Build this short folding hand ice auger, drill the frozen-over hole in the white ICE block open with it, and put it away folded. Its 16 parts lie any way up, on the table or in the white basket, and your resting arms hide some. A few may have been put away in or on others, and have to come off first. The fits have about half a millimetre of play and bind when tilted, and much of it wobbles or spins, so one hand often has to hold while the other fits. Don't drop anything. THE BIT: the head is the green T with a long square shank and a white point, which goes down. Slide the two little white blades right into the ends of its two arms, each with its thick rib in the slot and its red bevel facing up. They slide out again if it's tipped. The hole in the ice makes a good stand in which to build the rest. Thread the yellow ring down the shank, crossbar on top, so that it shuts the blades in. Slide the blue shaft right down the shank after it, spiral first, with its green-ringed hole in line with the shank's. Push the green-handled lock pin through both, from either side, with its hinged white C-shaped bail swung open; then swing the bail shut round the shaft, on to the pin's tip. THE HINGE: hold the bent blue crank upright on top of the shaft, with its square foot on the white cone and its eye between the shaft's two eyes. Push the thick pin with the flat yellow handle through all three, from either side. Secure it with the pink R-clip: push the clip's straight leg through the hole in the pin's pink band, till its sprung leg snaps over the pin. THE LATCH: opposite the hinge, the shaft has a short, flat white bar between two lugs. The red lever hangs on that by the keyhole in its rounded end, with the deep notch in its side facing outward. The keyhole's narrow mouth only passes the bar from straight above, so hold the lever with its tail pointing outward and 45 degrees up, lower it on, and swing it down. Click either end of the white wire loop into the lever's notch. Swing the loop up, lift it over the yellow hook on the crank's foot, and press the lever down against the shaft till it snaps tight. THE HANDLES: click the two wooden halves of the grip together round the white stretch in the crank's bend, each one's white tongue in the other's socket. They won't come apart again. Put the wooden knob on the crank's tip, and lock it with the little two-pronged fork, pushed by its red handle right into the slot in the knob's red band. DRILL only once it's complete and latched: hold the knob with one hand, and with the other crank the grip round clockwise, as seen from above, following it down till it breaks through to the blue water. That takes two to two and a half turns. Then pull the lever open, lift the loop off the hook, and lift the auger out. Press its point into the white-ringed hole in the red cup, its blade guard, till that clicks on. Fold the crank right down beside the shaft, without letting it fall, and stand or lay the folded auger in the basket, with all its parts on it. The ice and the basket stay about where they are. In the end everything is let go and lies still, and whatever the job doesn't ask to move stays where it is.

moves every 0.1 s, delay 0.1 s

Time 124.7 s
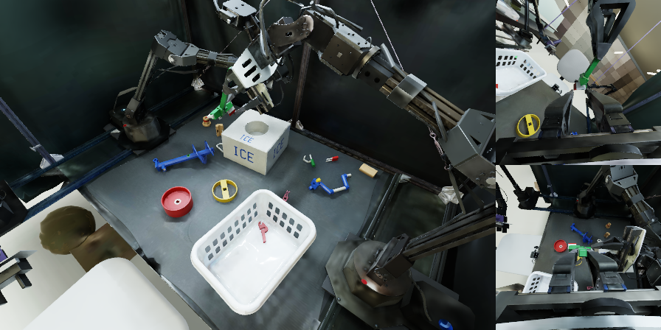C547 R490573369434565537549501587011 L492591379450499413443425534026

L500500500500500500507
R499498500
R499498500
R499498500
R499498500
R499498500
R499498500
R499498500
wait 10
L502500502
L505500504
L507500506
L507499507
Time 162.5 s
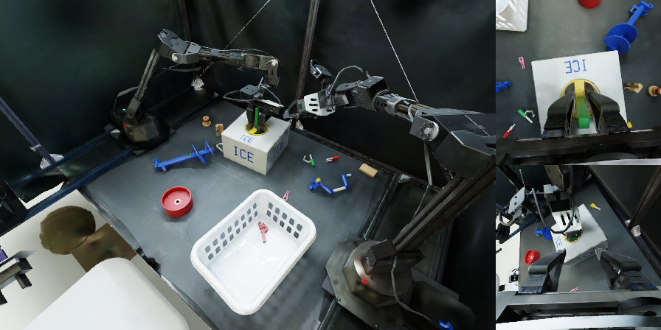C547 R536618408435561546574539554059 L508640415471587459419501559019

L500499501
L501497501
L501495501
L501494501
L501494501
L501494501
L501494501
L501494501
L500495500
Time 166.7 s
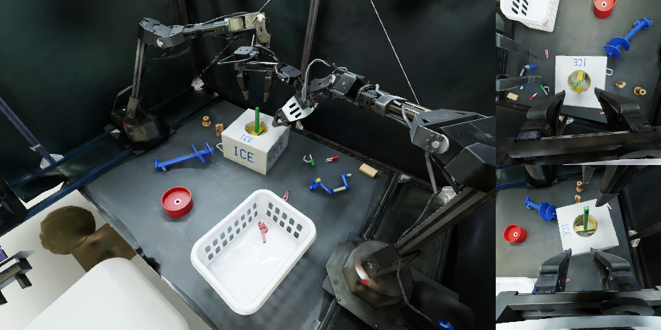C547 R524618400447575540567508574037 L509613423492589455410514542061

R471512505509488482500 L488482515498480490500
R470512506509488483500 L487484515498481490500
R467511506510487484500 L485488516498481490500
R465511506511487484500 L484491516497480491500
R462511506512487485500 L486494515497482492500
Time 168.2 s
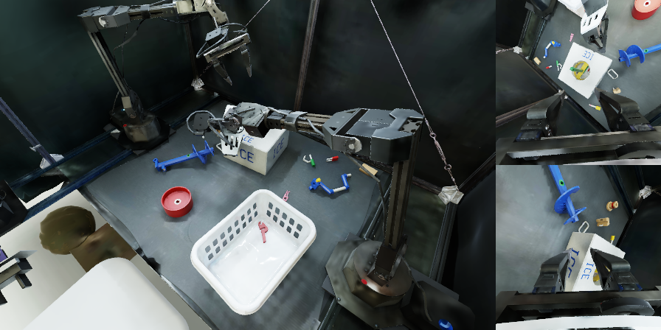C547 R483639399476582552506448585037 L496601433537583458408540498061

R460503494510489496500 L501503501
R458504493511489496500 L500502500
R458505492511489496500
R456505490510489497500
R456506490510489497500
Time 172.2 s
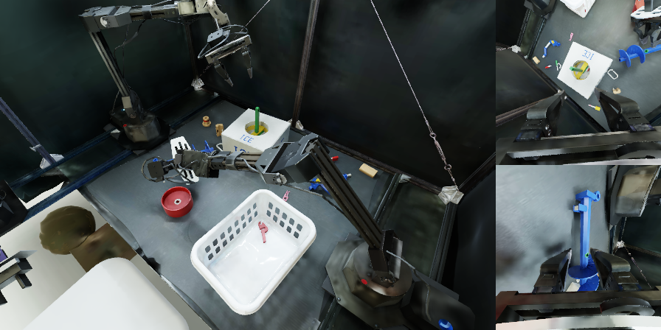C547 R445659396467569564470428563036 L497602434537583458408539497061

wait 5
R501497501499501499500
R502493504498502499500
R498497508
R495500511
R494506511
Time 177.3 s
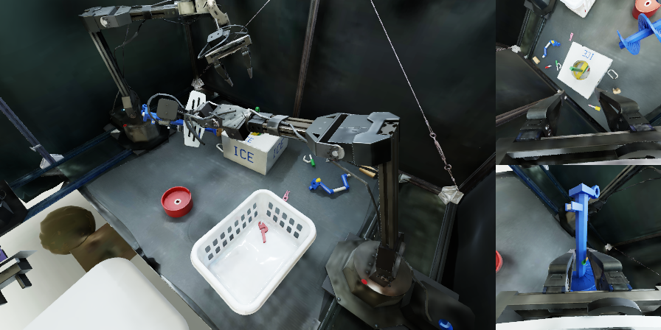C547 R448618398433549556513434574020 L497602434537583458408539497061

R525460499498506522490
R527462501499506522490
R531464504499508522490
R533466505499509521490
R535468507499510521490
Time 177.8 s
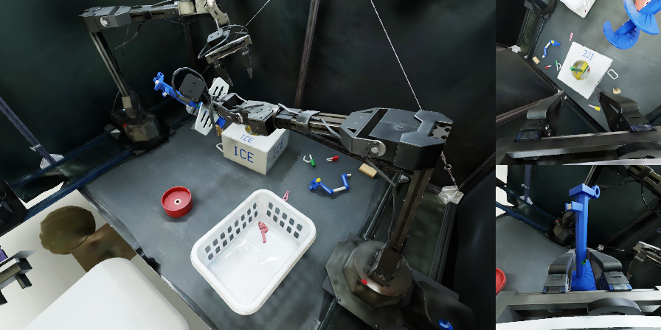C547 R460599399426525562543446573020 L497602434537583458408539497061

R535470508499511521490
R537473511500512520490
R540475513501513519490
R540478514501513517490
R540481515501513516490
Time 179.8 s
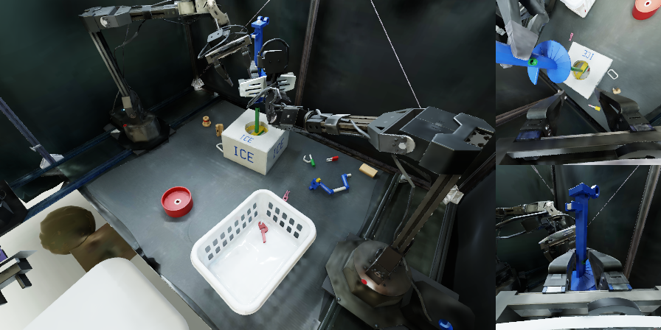C547 R509579421478477595598499522020 L497602434537583458408539497061

R503521504
R501520502
R500518501
R500517501
R500518501
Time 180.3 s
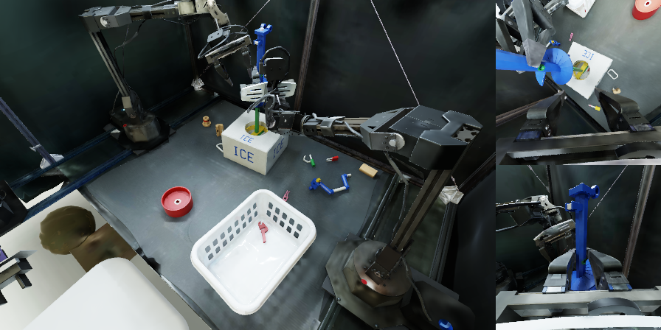C547 R510584423481477595598501520020 L497602434537583458408539497061

R500517501
R500515501
R500512501
R501511501
R501510500
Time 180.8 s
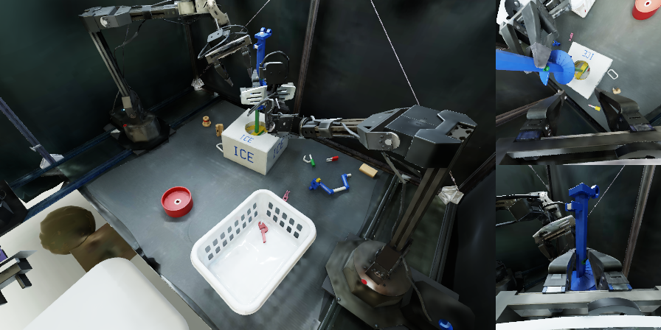C547 R510586423481477595598501520020 L497602434537583458408539497061

R500509500
R500507500
R500505500
R500502500
hold
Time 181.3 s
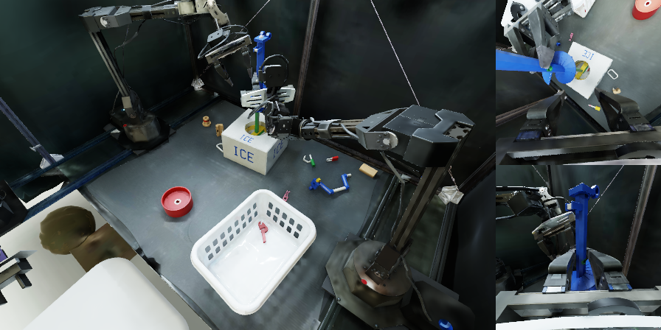C547 R510588423480478595598500520020 L497602434537583458408539497061

hold
R500502498
R499502495501501500490
R499502494
R498503495
R497503497
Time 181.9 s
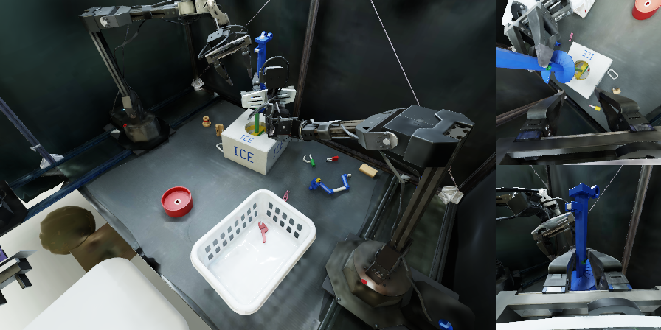C547 R511588422482476595598500519020 L497602434537583458408539497061

R497503498
R497503498
R497503498
R497502498
R497502498
R497503499
R497502498
R498502499
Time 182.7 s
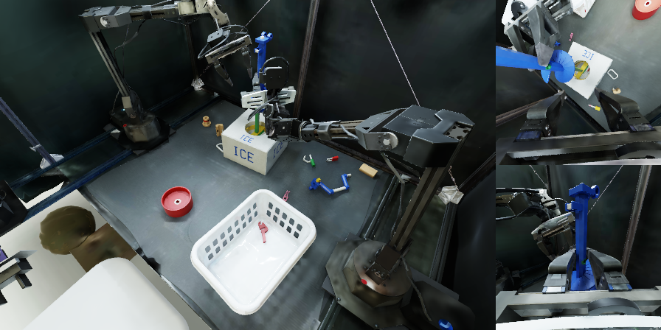C547 R511588421482476595598500519020 L497602434537583458408539497061

R498501499
R498501499
R498501499
R498501499
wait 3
R499497500
R500494500
R499495500
R500496500
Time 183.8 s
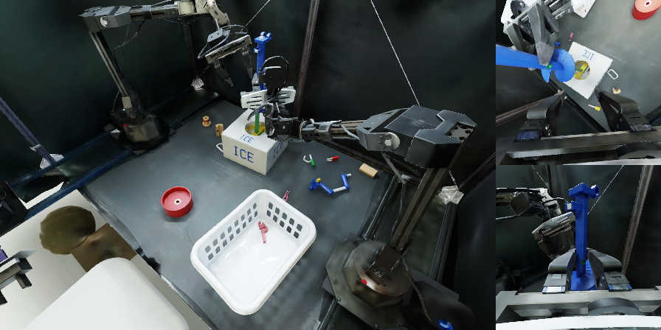C547 R511588421481477596598499519020 L497602434537583458408539497061

R501495501
R501495500
R501495500
R501495501
R501495501
R502495501
R501495501
R501496500
R500497501
R500497501
R500497501
R502497501
R502497501
R502497501
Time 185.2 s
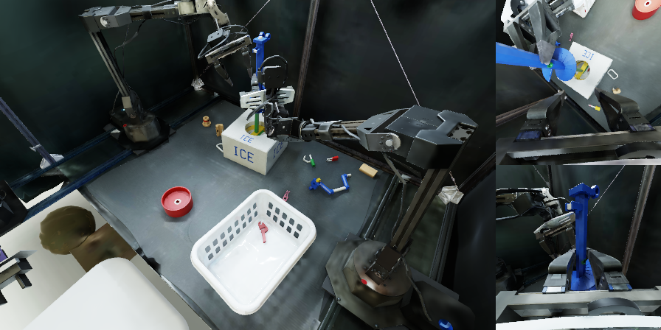C547 R510588421481478596598499520020 L497602434537583458408539497061

R502498501
R502499501
R502499501
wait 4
R501501500501501500490
R500502500
R499502500
R499505500
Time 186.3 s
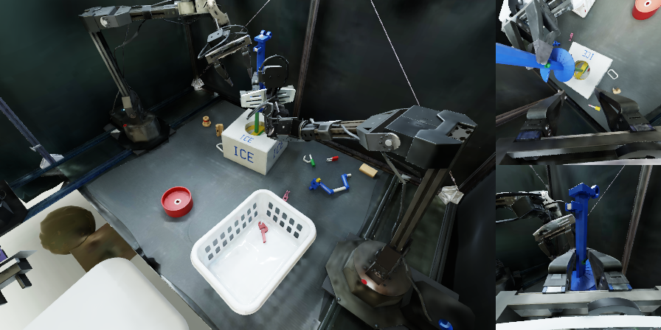C547 R510587421482476595598500519020 L497602434536583458408539497061

R499505499500501500490
R499505499
R499506499
R498506499499501500490
R497506499
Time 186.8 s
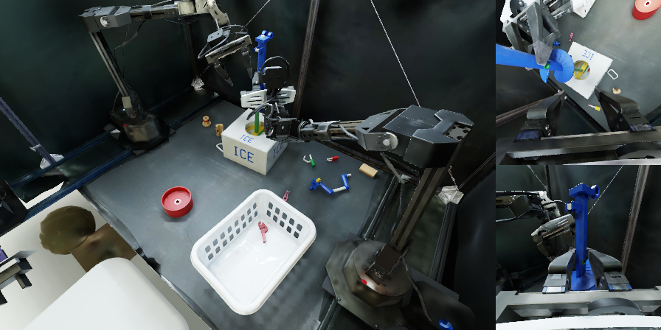C547 R511587421484475595599500517020 L497602434536583458408539497061

R497505498
R496504498
R496504499
R497505499
R498505499
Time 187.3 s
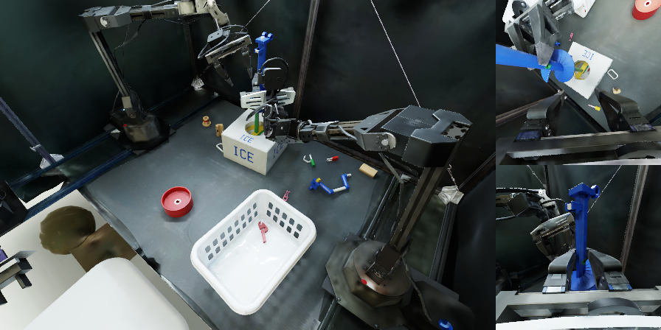C547 R511588421484475596599500516020 L497602434536583458408539497061

R497507499
R498508499
R498508499
R497509499
R497508499
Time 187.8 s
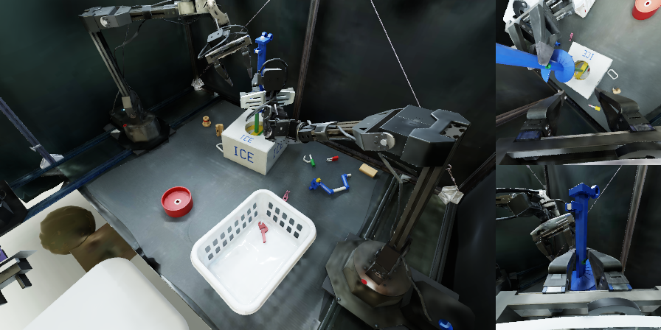C547 R511588421485474595599500516020 L497602434536583458408539497061

R497509499
R498509500
R498509500
R498509500
R499508500
R499507499
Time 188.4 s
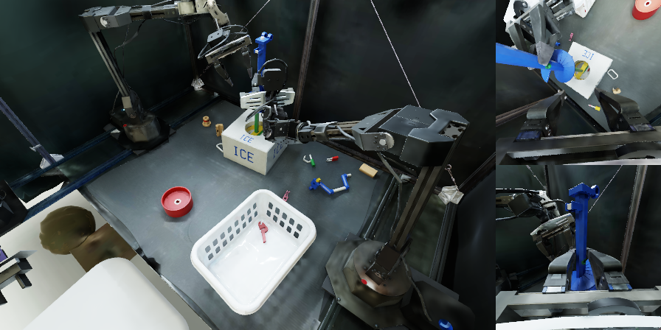C547 R511588421485474595599500516020 L497602434536583458408539497061

R499508500
R498505500
R498501500
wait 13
R499499499
R499497499
R499498499
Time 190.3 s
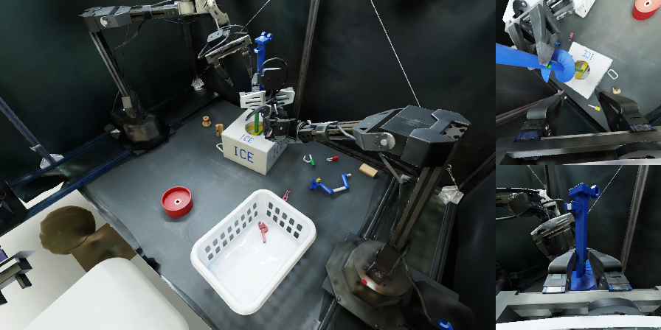C547 R511588421484475596599500516020 L497602434536583458408539497061

R499497499
R499497499
R499497499
R499497499
R499498499
R499497499
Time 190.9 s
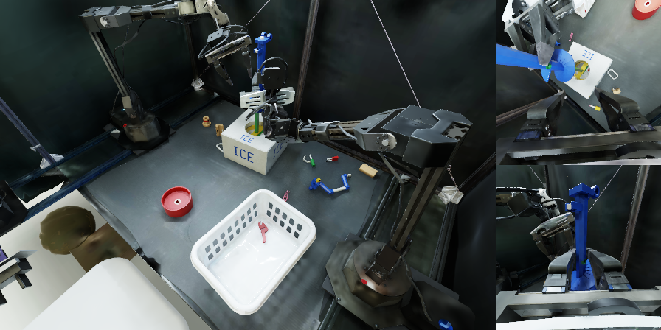C547 R511588421484476596599500516020 L497602434536583458408539497061

R499498499
R499497499
R499498499
R499498500
hold
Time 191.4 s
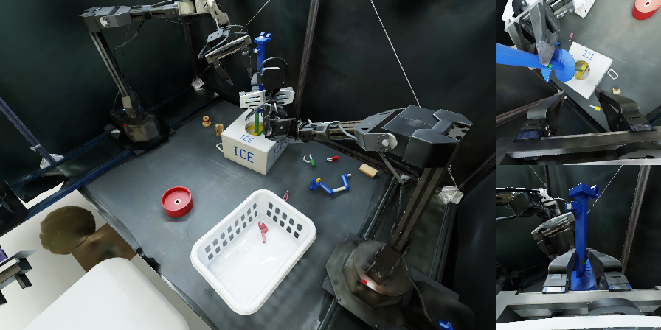C547 R510588421484476596599500517020 L497602434536583458408539497061

R501498500
R502498501
R502498501
R502498501
R502498501
R502498501
R502498501
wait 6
R500500500
R499501500
R499501500
R498502501
R499502501
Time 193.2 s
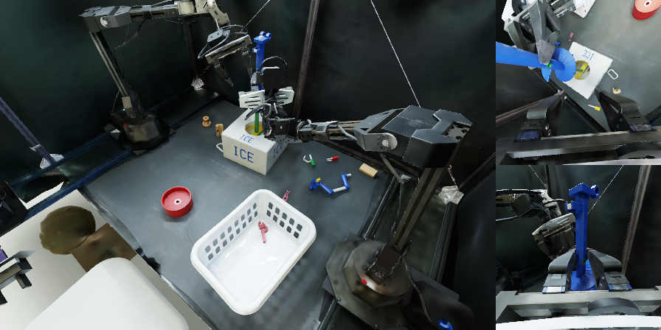C547 R510587421484476596599500517020 L497602434536583458408539497061

R499504501
R499506501
R499506501
R499508501
R499508501
R499509501
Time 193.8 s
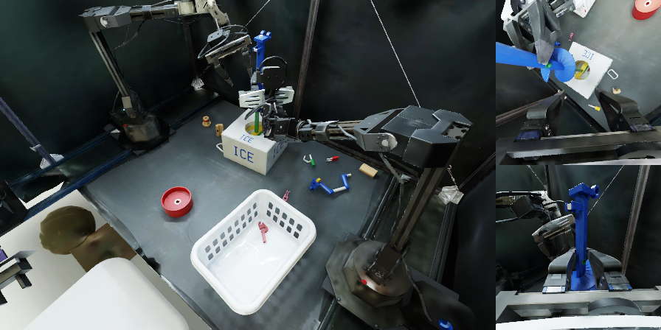C547 R510587421484475596599500516020 L497602434536583458408539497061

R499508500
R498510500
R499510500
R499510500
R499510500
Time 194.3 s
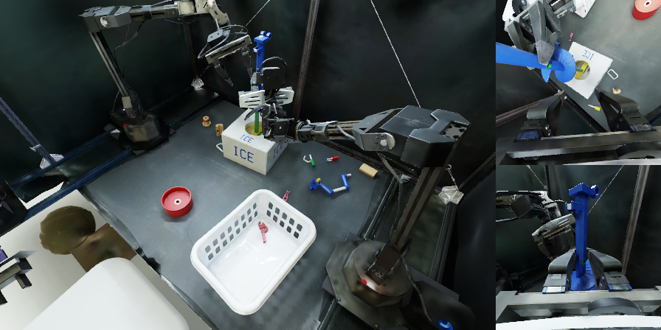C547 R510587421484475595599500516020 L497602434536583458408539497061

R499510500
R499510500
R499509500
R499507500
R499506500
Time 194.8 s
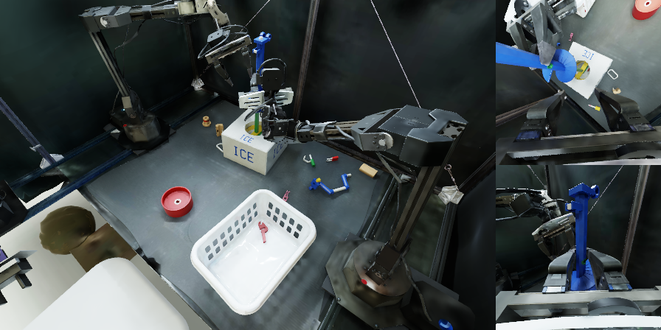C547 R510588421484474595599500516020 L497602434536583458408539497061

R499506500
R500507500
R500505500
R499504500
R499504500
R500504501
R500500501
R499497500
R499498500
hold
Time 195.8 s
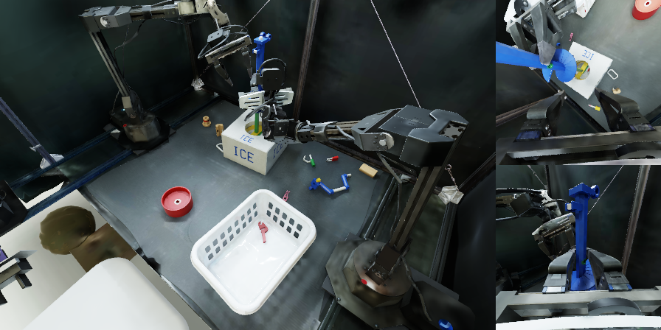C547 R510588421484475595599500517020 L497602434536583458408539497061

hold
hold
R499498500
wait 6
R499496500
R499494500
R499494500
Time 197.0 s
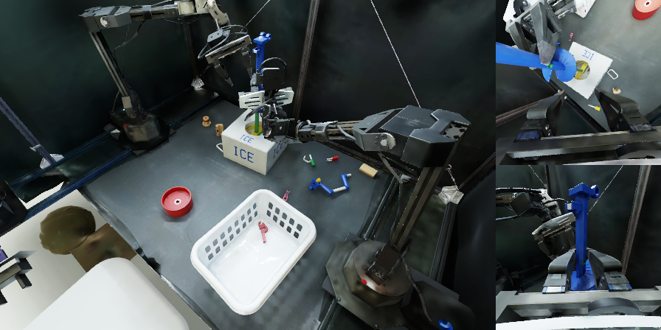C547 R510588421484476596599500517020 L497602434536583458408539497061

R500494501
R500494501
R499494500
R500494501
R500494501
R500494500
R500495500
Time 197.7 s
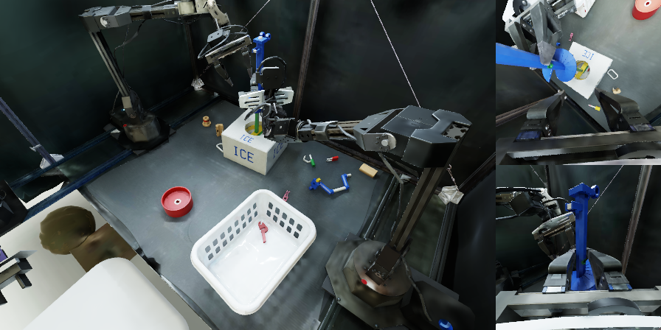C547 R510588421484477596599500517020 L497602434536583458408539497061

R500496500
R500496500
R500496500
R500497500
R500497500
R500497500
R500497500
R500497500
R500498500
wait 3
R501500498
R503500498
R503500498
R502501498
R502501498
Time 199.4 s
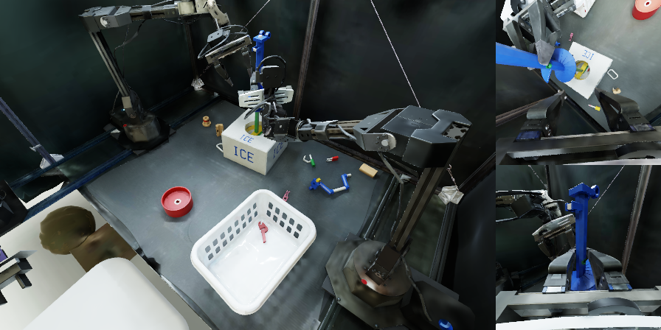C547 R510587421484476596599500517020 L497602434536583458408539497061

R502501498
R502502498
R502502499
R501502500
hold
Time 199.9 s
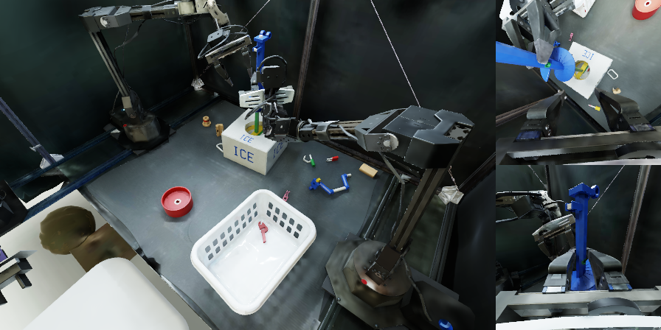C547 R510587421484476596599499517020 L497602434536583458408539497061

hold
R500501500
R500502500
R500502500
R499503500
R499504500
R498505500
R498505501
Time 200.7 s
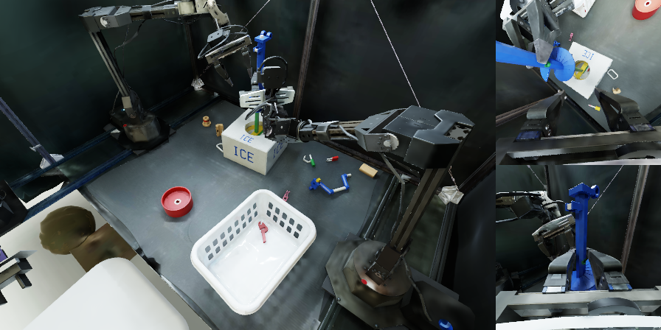C547 R510587420484475596599500516020 L497602434536583458408539497061

R498505501
R498506501
R498507501
R498508501
R498507501
R498507501
R498507501
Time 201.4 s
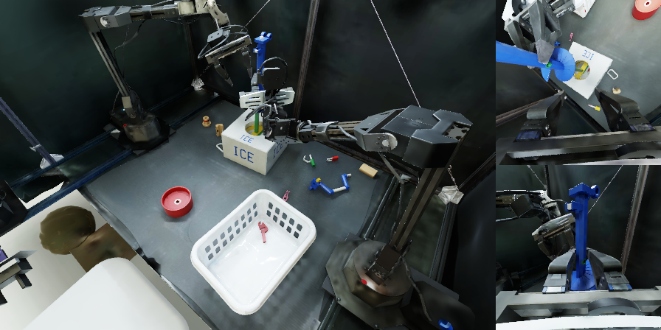C547 R510588421484475596599500516020 L497602434536583458408539497061

R498508501
R499508501
R499506500
R498506501
R498507501
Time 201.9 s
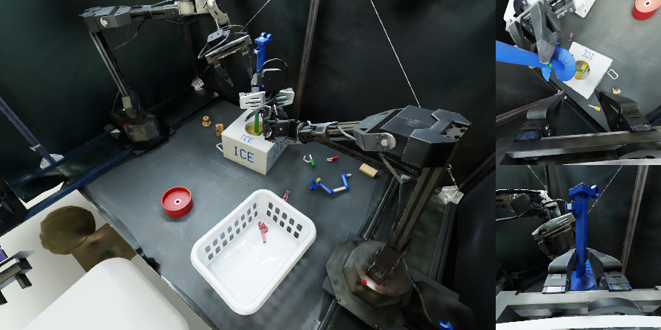C547 R510588420484475595599500517020 L497602434536583458408539497061

R498507501
R498507501
R499507501
R499507501
R499506501
R500505501
R500505501
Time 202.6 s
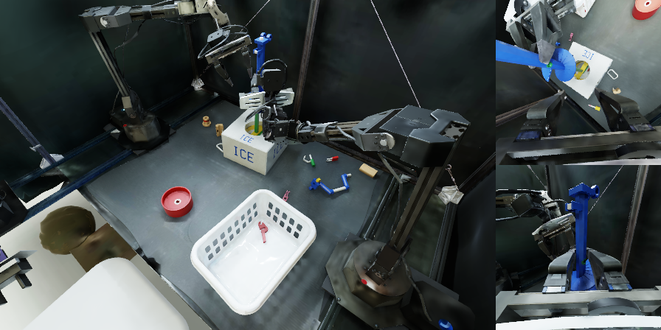C547 R510588420484474595599500517020 L497602434536583458408539497061

R500502501
R500498501
hold
hold
hold
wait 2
